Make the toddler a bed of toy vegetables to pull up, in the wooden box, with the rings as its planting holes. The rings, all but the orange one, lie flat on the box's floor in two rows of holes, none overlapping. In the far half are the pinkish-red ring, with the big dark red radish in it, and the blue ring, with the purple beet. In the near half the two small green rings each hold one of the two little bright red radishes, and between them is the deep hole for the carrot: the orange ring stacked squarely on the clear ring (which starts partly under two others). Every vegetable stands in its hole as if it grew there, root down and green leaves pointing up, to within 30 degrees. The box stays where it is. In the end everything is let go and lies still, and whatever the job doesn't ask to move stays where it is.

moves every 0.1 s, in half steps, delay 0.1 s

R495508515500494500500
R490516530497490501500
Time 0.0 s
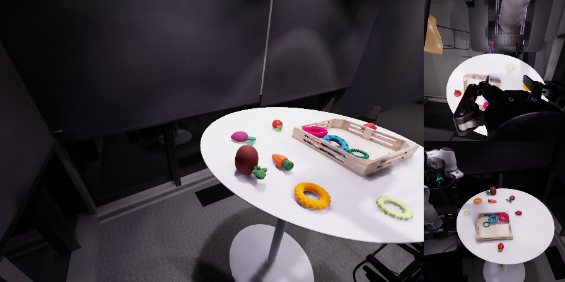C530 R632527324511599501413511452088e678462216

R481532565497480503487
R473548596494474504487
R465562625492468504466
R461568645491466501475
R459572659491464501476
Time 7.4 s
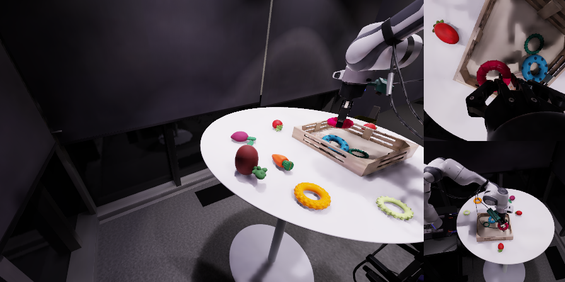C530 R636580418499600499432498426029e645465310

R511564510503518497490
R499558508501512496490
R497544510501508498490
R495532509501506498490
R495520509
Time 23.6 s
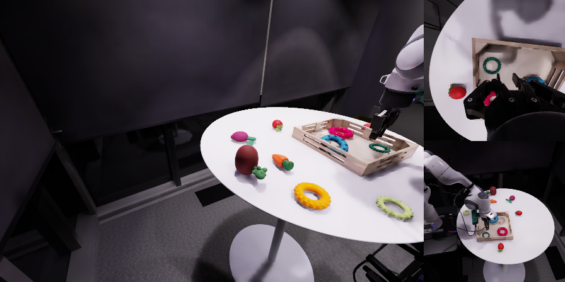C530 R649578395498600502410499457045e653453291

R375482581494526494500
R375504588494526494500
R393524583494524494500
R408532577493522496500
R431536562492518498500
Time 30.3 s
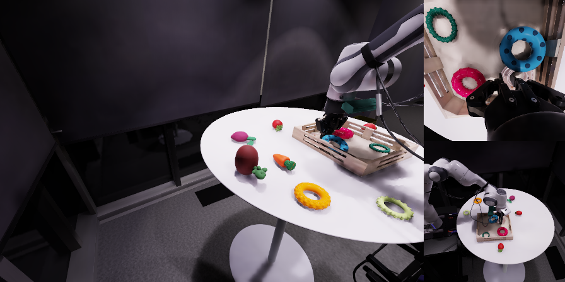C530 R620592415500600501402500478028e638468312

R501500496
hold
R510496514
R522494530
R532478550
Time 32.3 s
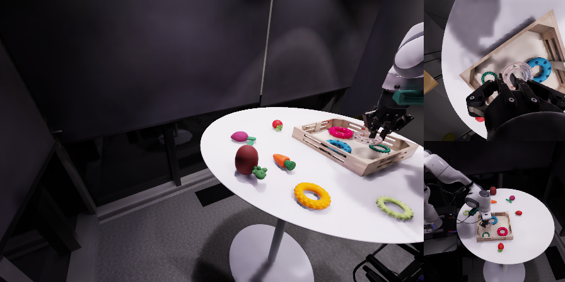C530 R648581388499600496403500524028e653452290

R504548474508510496490
R502538488508508496490
R499530496507506498490
R499524497507504498490
R496516499506504500490
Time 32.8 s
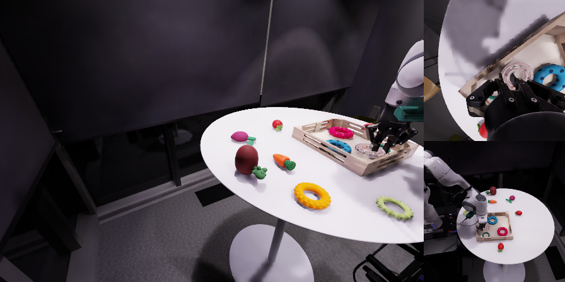C530 R650590383500600497404501528028e652452291

R494508498506504500490
R494504498506504500490
R494500498506504500490
R494500498506504500490
R494500498506504500490
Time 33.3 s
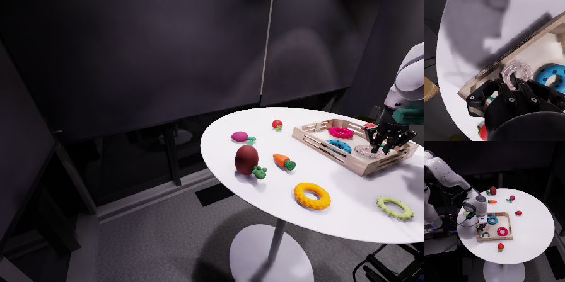C530 R650591384500600497404501529028e652453292

R495500496
R497498495
R500498494
R502496494
R502496494
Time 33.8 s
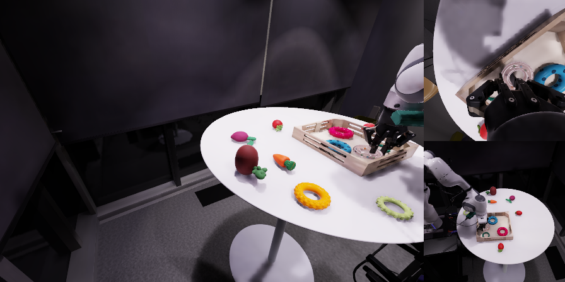C530 R649592384500600500405500530028e651453292

R501496496
hold
hold
hold
hold
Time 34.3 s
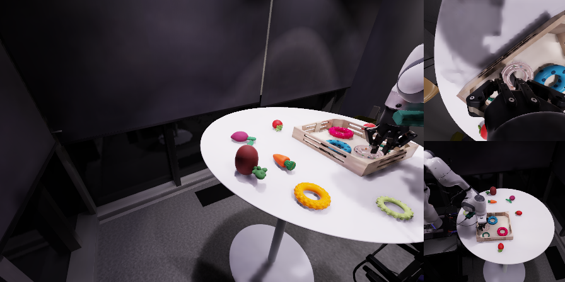C530 R649592383500600500405500530028e652452291

hold
hold
R500500500500498500514
R500500500500498500514
R500500500500498500514
R502500501500498500506
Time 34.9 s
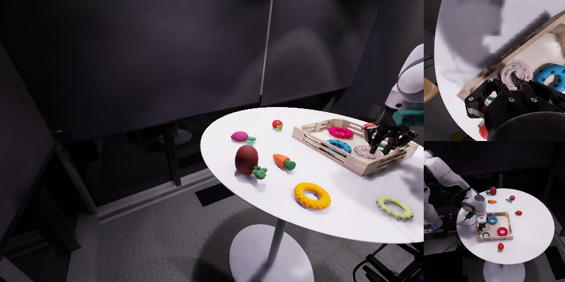C530 R649591383500600500405500530042e652452291

hold
hold
hold
hold
hold
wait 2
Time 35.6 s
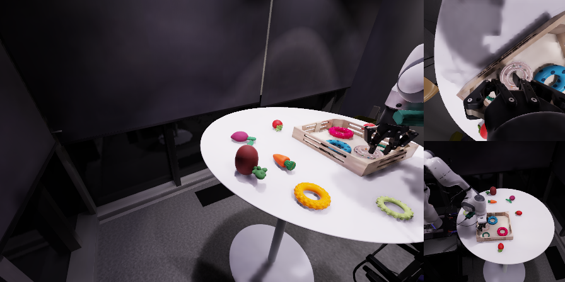C530 R649591383500600500404500530042e652452291

R502480501
R500460500
R494446504498496499500
R490438505498490499500
R468448521498478499505
R449460534498466499505
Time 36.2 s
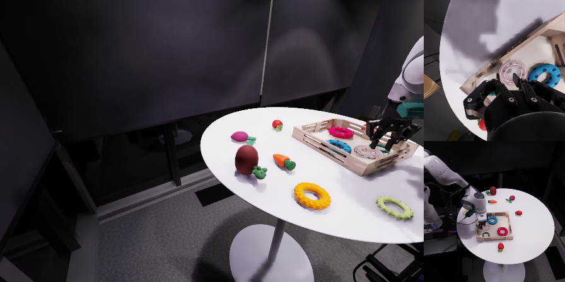C530 R648585384499600501403499526042e653451287

R425470549497452497507
R409474561497444497500
R410482563497446497500
R419490562497450497500
R439502552495460496500
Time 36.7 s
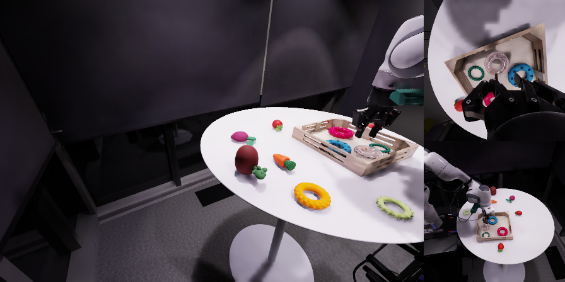C530 R635577391499600502400499496050e651451287

R452510543494468498500
R469522532494480498500
R478532522496488501500
R485530514496494501500
R486522512
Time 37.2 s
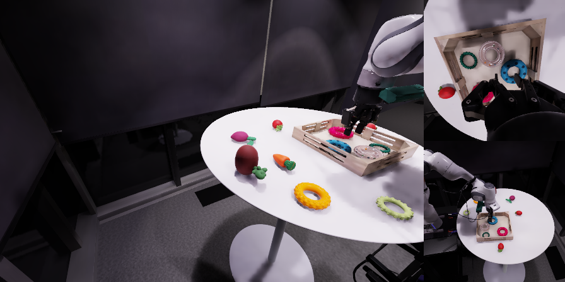C530 R630578395501600501402501478050e648453292

R485514514
R484510516
R485510514
R485510514
R486510510
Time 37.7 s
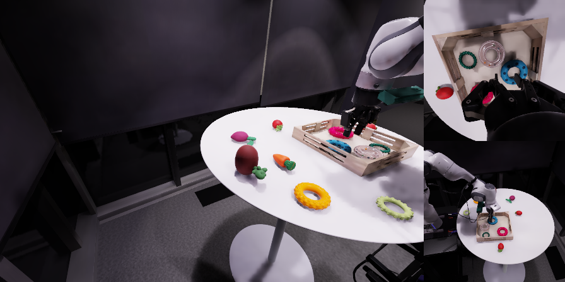C530 R629578396501600500403501477050e647454293

R491510508
R498506506
hold
R504498501
R503496497
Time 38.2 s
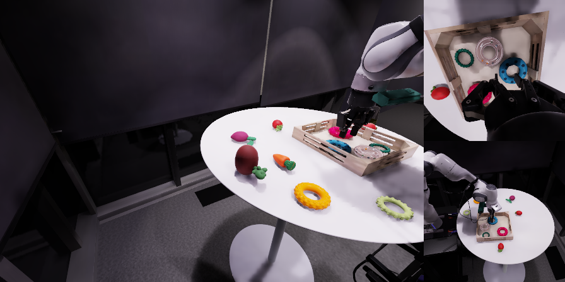C530 R628580398500600500403500478050e646455295

R499496496
R499496496
R499496496
R500496494
R500496494
R499496496
R501496496
R501496496
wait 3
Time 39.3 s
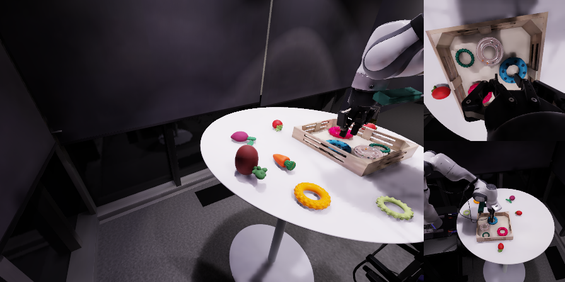C530 R628580397500600500403500478050e646455295

R501502496
R501504496
R503522499
R503542499
R501554503
R501564509
R500560513
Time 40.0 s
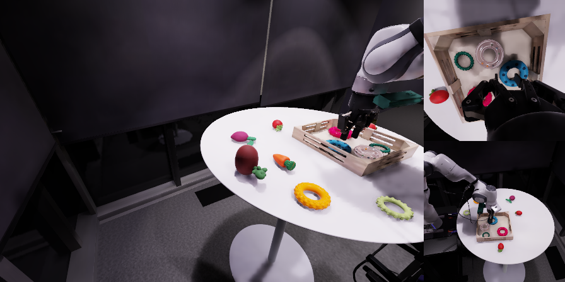C530 R628583396500600498402500478050e646455296

R498552514
R498540514
R498532514
R498522514504500501492
R498518514504500501492
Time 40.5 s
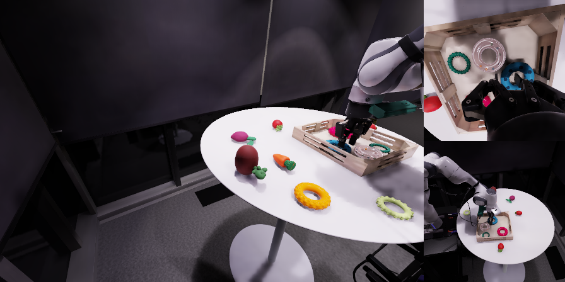C530 R629590396501600498402500478048e645458300

R498514514504500501495
R498512514
R498512514
R498512514
R498512512
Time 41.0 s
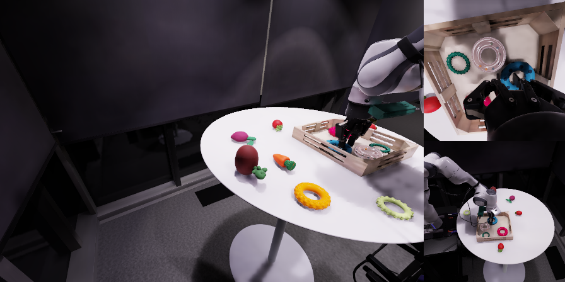C530 R628590396500600498402500478041e644458300

R499508508
R498504506
R499500504
R499498504502500501460
R499496504500500500460
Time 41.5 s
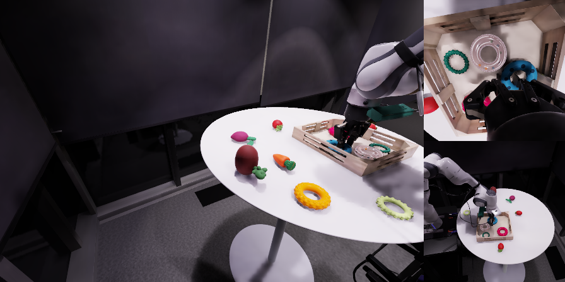C530 R628592397500600499402500478040e644459301

R499498502500500500462
R499498502500500500469
R500498500500500500470
R500498500500500500470
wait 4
R500482500
R500466500
R499448502
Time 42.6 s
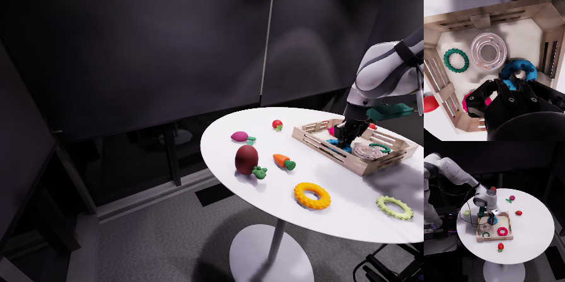C530 R628591398500600500402500478031e644458301

R499436502
R495446522
R491464539
R485482565
R479498584
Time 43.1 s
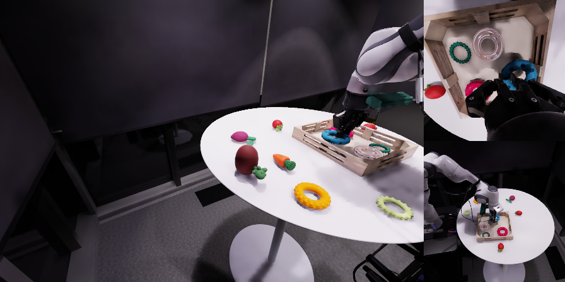C530 R626582404498600502402499478031e644458301

R478514581
R480524574
R486540548
R493548529
R496548513
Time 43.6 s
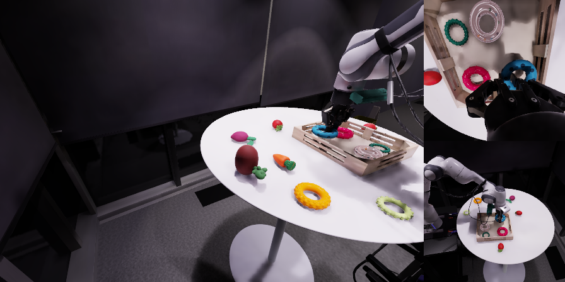C530 R623585415499600501402500478031e641464308

R498542508
R498532506
R498524508
R498516508
R496510507
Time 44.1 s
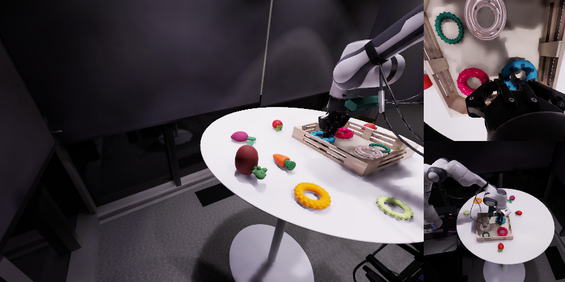C530 R623591415500600499402500478031e640467312

R496506505
R496504505
R498504506
R498504506
R499504504
R499504504
hold
